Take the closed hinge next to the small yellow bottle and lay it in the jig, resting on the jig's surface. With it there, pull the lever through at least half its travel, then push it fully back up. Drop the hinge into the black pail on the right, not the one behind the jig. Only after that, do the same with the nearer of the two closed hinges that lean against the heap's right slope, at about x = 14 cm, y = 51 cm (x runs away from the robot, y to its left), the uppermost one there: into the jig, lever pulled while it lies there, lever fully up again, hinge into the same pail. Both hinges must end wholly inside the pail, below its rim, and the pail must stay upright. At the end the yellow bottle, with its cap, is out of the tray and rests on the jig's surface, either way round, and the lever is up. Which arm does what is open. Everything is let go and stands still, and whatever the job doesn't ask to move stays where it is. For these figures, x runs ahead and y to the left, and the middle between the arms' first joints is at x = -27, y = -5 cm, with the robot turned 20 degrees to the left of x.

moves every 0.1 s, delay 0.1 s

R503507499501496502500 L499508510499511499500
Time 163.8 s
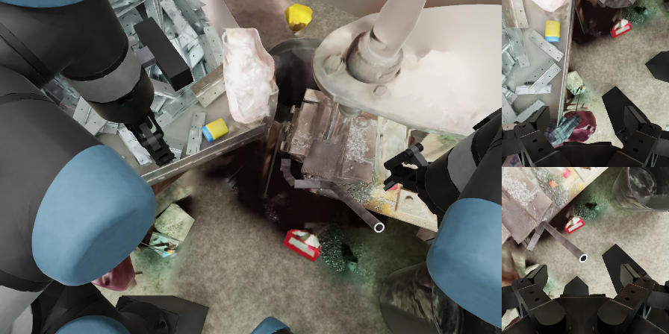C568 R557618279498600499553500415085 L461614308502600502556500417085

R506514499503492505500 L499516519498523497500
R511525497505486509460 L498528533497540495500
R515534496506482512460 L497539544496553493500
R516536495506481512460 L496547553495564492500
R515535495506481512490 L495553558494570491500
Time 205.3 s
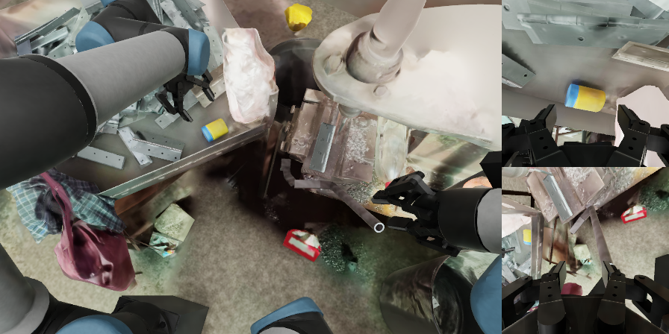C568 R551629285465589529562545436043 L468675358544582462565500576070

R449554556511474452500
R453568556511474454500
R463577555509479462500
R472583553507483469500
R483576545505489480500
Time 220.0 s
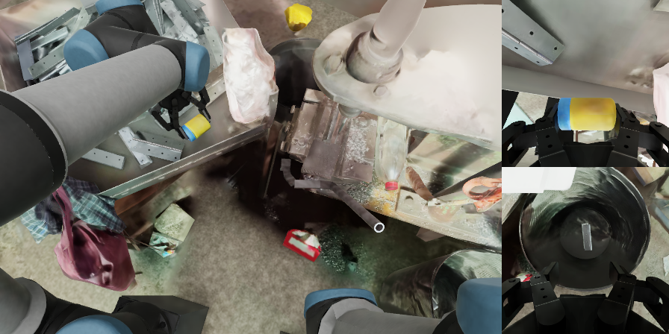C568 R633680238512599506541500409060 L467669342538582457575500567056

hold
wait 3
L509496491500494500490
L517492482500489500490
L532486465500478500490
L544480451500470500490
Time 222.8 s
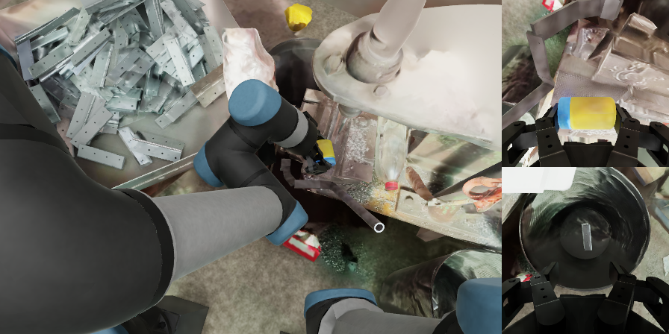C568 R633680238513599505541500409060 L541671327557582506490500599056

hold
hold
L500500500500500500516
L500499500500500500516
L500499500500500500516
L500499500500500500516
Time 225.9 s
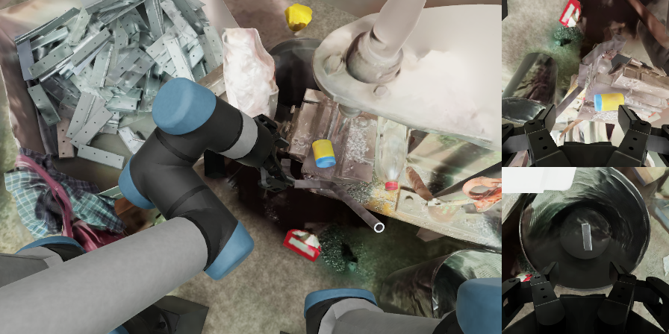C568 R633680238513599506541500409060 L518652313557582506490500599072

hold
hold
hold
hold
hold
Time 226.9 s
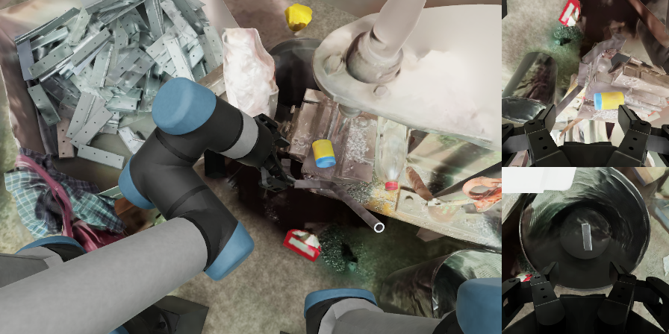C568 R633680238513599506541500409060 L518651313557582506490500599072

done
